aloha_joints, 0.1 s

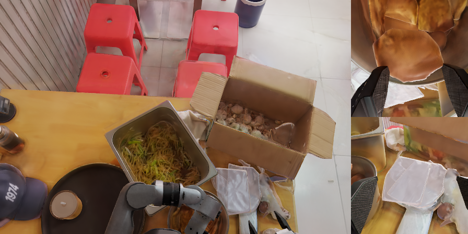R joints 22 -19 -67 -36 30 42 73, 167 -279 169, 89 37 -26, 37 -93 -5, 82. L joints -116 8 -86 12 -4 -26 -77, 185 -102 136, 8 -4 -100, 46 89 0, 53. Camera 56 -10 1092, 42 1 -91, 6 -100 1
[-2.029, 0.138, -1.503, 0.214, -0.070, -0.454, -1.344, 0.65, 0.383, -0.325, -1.175, -0.621, 0.523, 0.730, 1.281, 1.00]

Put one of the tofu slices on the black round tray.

[-2.041, 0.155, -1.501, 0.185, -0.085, -0.414, -1.347, 0.60, 0.383, -0.325, -1.175, -0.621, 0.523, 0.730, 1.281, 1.00]
